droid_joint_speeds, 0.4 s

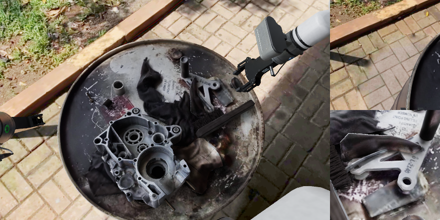R joints 32 74 -103 -56 -91 -73 108, 423 -306 35, 24 36 -90, 92 -38 9, 55. L joints -46 -71 107 87 117 80 -209, 483 261 134, 45 -7 -89, -14 -99 1, 19. Camera 142 83 644, 42 -20 -89, -43 -90 0

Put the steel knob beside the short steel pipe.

[0.01, 0.05, -0.02, 0.04, -0.02, 0.04, -0.02, 0.11, 0.00, 0.00, 0.00, 0.00, 0.00, 0.00, 0.00, 0.68]
